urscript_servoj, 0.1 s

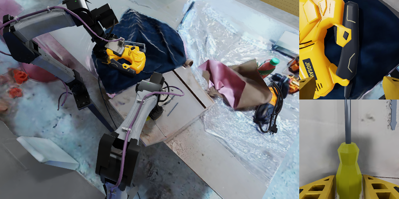R joints 44 117 99 -67 4 29, 300 -34 102, 10 1 -100, 26 -96 2, 26. L joints -4 74 77 -79 2 48, 244 290 221, 24 -4 -97, -77 -62 -17, 72. Camera 164 -263 776, 21 40 -89, 89 -46 0
servoj([0.7648, 2.0415, 1.7211, -1.1766, 0.0624, 0.4998]) # right
rq_move(183) # right
servoj([-0.0633, 1.2856, 1.3469, -1.3834, 0.0293, 0.8447]) # left
rq_move(58) # left

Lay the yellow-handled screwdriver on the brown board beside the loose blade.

servoj([0.7645, 2.0111, 1.6574, -1.0914, 0.0788, 0.5309]) # right
rq_move(211) # right
rq_move(56) # left
